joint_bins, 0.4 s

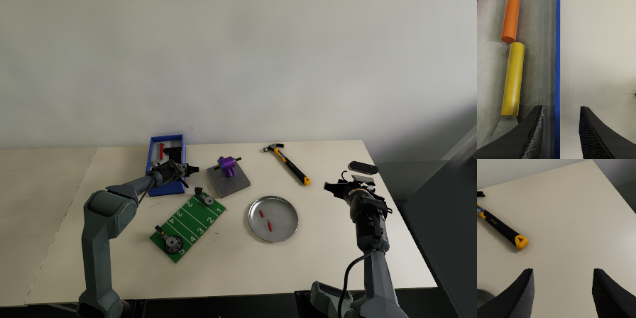R joints -20 60 -45 0 31 0, 288 -420 265, 71 -28 -65, -37 -93 -1, 47. L joints -21 124 -83 40 25 -58, 511 167 88, 61 5 -79, 8 -100 0, 28. Camera -111 -55 895, 64 -2 -77, -4 -100 0

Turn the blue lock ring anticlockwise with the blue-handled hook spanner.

128 128 128 128 128 128 119 127 128 128 129 128 126 73
